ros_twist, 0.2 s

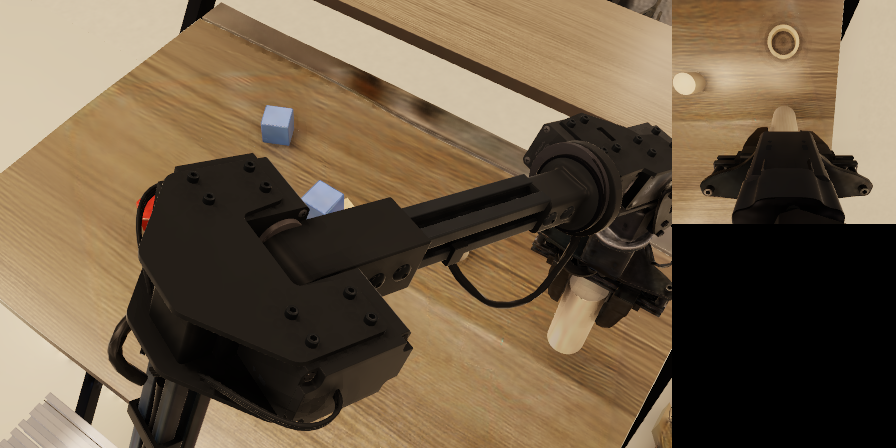R 358 -132 110, 6 -2 -100, -1 -100 2, 29. Camera 16 -145 599, 48 34 -81, 58 -81 0

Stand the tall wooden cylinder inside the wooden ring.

twist: {linear: {x: 0.152, y: -0.013, z: 0.020}, angular: {x: -0.07, y: -0.21, z: -0.02}}
gripper: {position: 0.000}
